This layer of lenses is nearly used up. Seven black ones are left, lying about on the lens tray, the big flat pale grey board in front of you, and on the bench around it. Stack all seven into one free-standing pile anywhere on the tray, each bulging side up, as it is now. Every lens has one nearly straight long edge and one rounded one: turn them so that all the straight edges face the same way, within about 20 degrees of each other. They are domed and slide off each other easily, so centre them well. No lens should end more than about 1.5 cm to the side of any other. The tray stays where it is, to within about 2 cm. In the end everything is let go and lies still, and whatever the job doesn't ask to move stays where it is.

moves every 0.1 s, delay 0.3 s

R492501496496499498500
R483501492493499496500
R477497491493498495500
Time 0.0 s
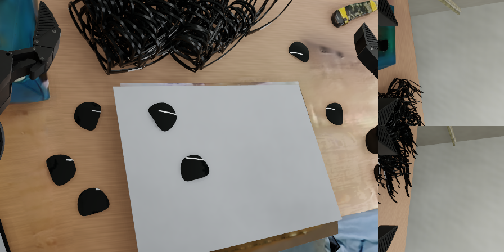C563 R621620354462525589592499539108e631650232 L479629337502529596600500498108e484655208

R473497490492498495500
R473499490495497495495
R482495494497498496495
R484501493493499497500e553473508
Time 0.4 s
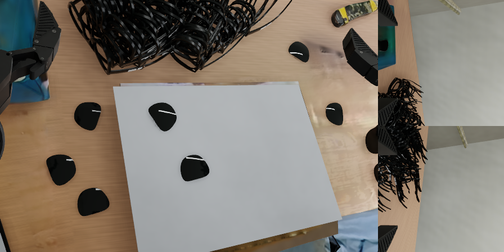C563 R615622350463537585591499541108e635649237 L479629337502529596600500498108e484655208

R482504490490500495500e566460524
R476502483487500494500e570451532
R471499476486499493500e577439531
R468498469484499493500e582426531
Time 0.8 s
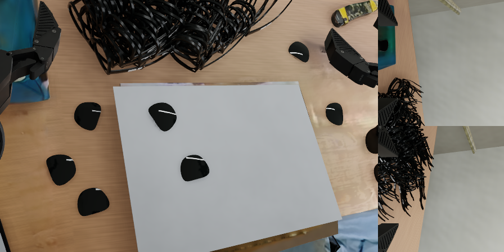C563 R606623349461542582590496544104e641645242 L479629337502529596600500498108e484655208

R468504465480500492495e578418533
R471511463477501492495e567416537
R477518465475503490494e551420540
R481524470476504489500e532431541
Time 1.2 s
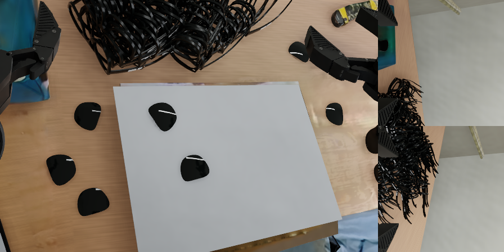C563 R596622348461547579588493548103e655635248 L479629337502529596600500498108e484655208

R484523478481503489500e513449538
R480515486488499492500
R476510490492497494500
R474509490492497495500
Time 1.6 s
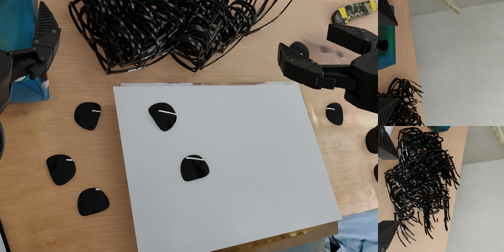C563 R586627337467568565588496548097e668614262 L479629337502529596600500498108e484655208

R474510490491498496495e486485528
R474511490492498496495e486483527
R478512491492498494494
R477513490491498495500
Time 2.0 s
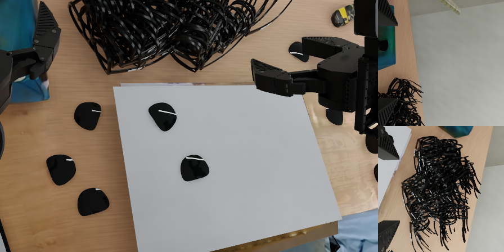C563 R577632331472580554586495551097e663608274 L479629337502529596600500498108e484655208

R476514490491498496500e480489522
R477515490492498495500e483483521
R480515492492498494500
R480517491492498495500
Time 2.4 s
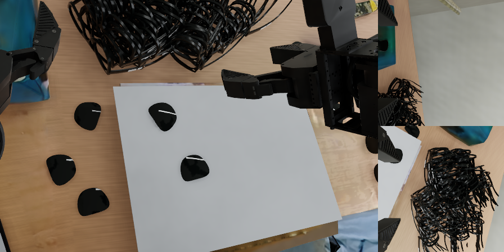C563 R568638326477588543585496553091e655604283 L479629337502529596600500498108e484655208

R481518492492498495495
R481519491491498495495e478488516
R483520493491499495494e478488515
R484521494492499495500
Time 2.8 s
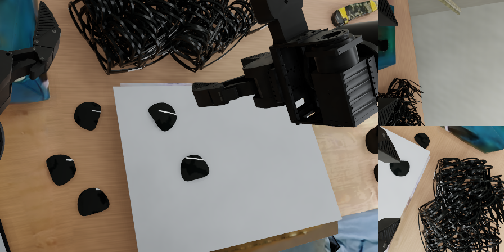C563 R559645322483593531583497556090e647600291 L479629337502529596600500498108e484655208

R485523494491498495500
R486525493491498495500e477491512
R490525495492499495500e479486511
R494521498493499495500
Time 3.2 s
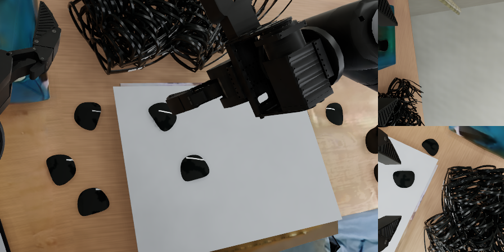C563 R553654319489598519581498558085e638597296 L479629337502529596600500498108e484655208

R496515499495499496500
R497513498495499497494
R497512498495499497494e486483507
R498511499495499497500e486478508
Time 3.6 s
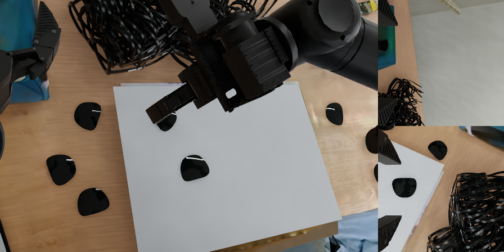C563 R549663317495600507580499560084e629594299 L479629337502529596600500498108e484655208

R502506503498499497500
R501505502
R499506500e496491502
R499508499e496490502
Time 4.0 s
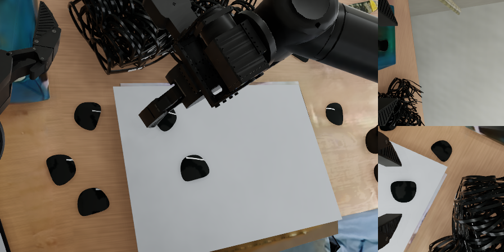C563 R548668316500600500579500561079e624590301 L479629337502529596600500498108e484655208

R501506502
R500506501
R499503500
R500502499
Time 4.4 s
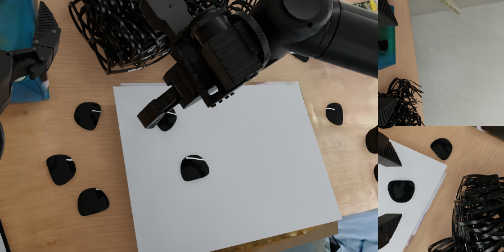C563 R548670316500600500579501561079e623588302 L479629337502529596600500498108e484655208

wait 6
R501504500500500499494
R502508500500499499494
R501509500500499500495
R501507500500500500482
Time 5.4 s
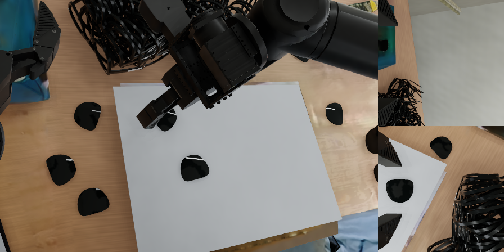C563 R548672316500600500579500561078e623588302 L479629337502529596600500498108e484655208

R501507499500500500483
R500508500500500500487e498498501
R500506500499500500495e498497501
R501502502500500499495
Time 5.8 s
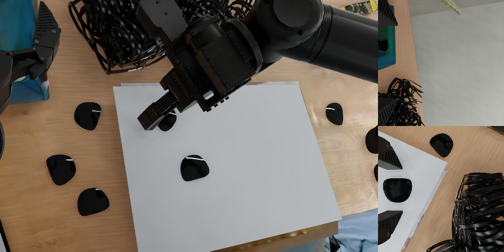C563 R548675316500600500579500562066e623589302 L479629337502529596600500498108e484655208

R501501502
hold
hold
R501501500500500500488
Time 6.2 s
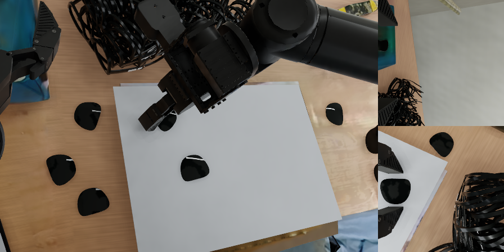C563 R548676316500600499579500562057e622589302 L479629337502529596600500498108e484655208

R501500500500500500488
R501500500500500500482
R500500499500500500486
R499501498500500500490
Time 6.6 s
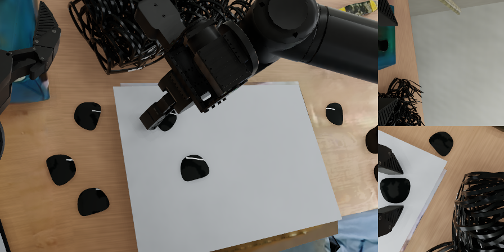C563 R548676316500600500579500561049e622589302 L479629337502529596600500498108e484655208

R499501497500500500493
R500501497499499500493
R501501498499499500493
hold
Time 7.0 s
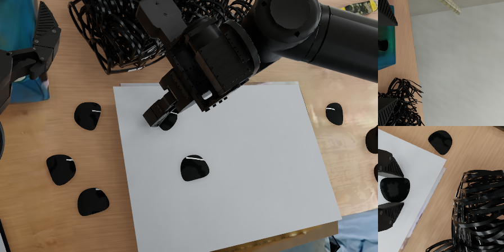C563 R548676316500600501579499561043e622589302 L479629337502529596600500498108e484655208

R500500499
hold
hold
R500500500
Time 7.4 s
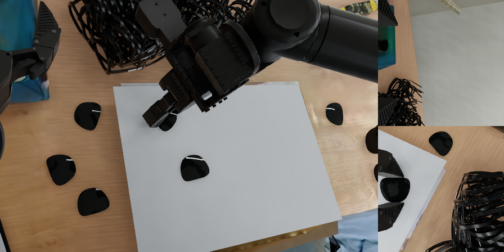C563 R548676316500600500579500562043e622589302 L479629337502529596600500498108e484655208

hold
hold
R500499500
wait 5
R500496500
R500493500
R501487500501492500490
R503484499501484501490
R503484498502482501490
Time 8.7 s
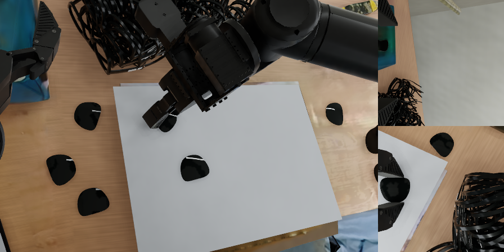C563 R548675316500600499579500562043e622588302 L479629337502529596600500498108e484655208

R505486496502482500490
R506488492501481500490
R506490491501481501490
R507493489501481501490
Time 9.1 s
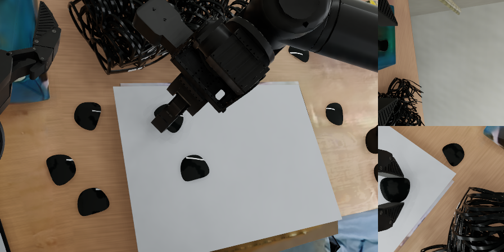C563 R550670314500600500563500577043e622585302 L479629337502529596600500498108e484655208

R508495489500482500490
R508497487500482500490
R507498488500481501490
R507499487500481501490e505499499
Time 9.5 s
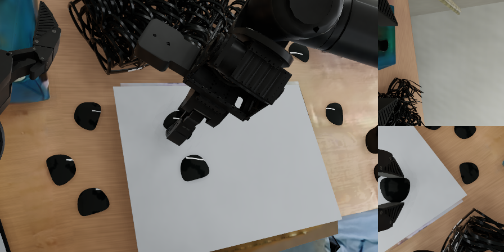C563 R553667309500600500539500592043e623584302 L479629337502529596600500498108e484655208

R507500487500482501490e505499499
R509498489502481500490
R508500488501481501490
R508501489501481500490
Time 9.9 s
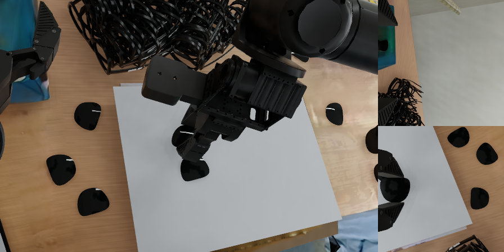C563 R557667304500600499512501599043e624585302 L479629337502529596600500498108e484655208

R509501490501481500490e512486498
R508502490501482500490
R507502492502485501490
R504502493501488501490
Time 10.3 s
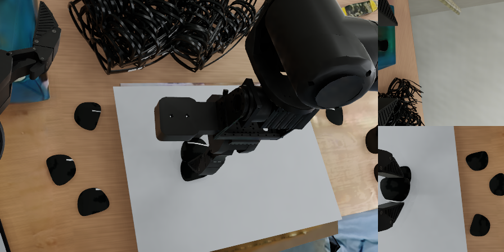C563 R561668298501600499482501598043e628582302 L479629337502529596600500498108e484655208

R503501496501494500490e504477499
R502501498e500479500
R503502501
R502503499
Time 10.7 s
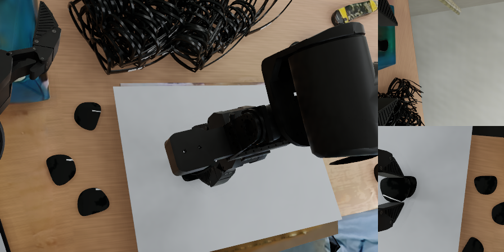C563 R563669294500600499466501594043e631578301 L479629337502529596600500498108e484655208

R501504498e501488499
R501505498e500485499
R501502503501500500504
R499500502
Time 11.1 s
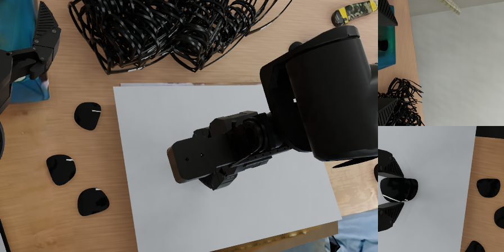C563 R564671293500600500466500594043e631574301 L479629337502529596600500498108e484655208

R498499501500500501490
R498499502
R498499502
R498499502
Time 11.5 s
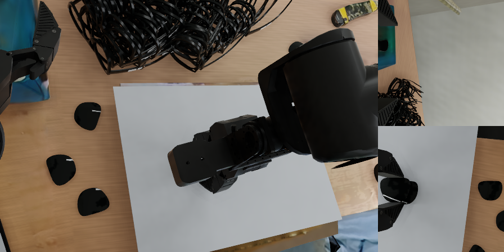C563 R565672293501600500466500594043e631571301 L479629337502529596600500498108e484655208

R499499501
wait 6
R496502500500499500490
R492504500
R494506499500499500504
R498507499e493491501
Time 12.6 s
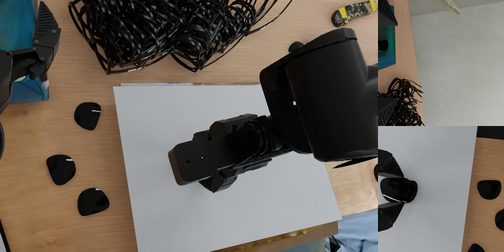C563 R565672293500600500465500594043e631570301 L479629337502529596600500498108e484655208

R500507499500500500490e494488500
R503504502
R502502501500500499514
R501501500500500499506
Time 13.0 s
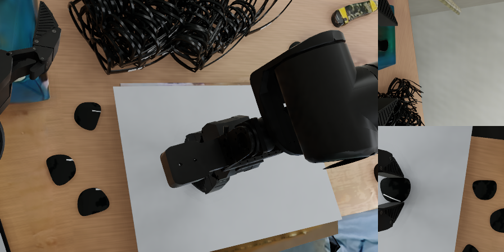C563 R562674293499600500464500593043e629570301 L479629337502529596600500498108e484655208

R500500500500500500512
R500500500500500500508e497492500
R501496500500500500510e497488499
R502491501500500499507
